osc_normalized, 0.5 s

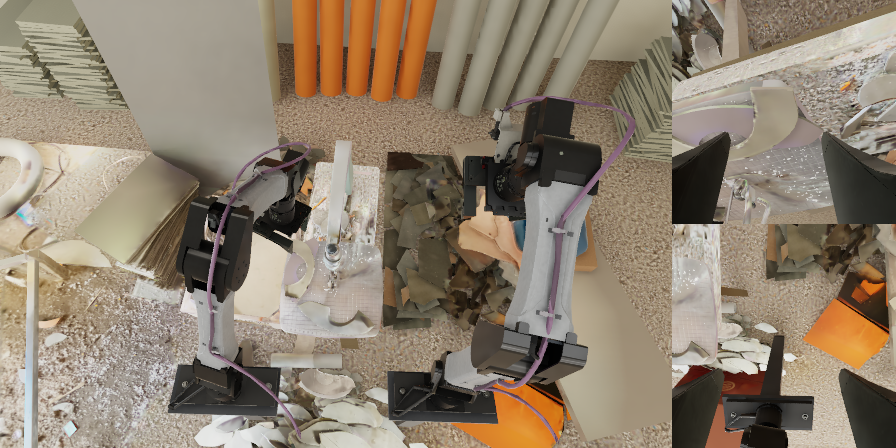R 274 -271 814, 43 2 -90, 0 -100 -2, 87. L 348 113 550, 3 11 -99, 91 -41 -2, 69. Camera -123 7 1436, 50 0 -86, 3 -100 1

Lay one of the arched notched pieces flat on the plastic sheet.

[0.000, 0.000, 0.000, 0.000, 0.000, 0.000, -1.00, -0.004, -0.011, -0.046, 0.012, 0.000, -0.006, -0.61]
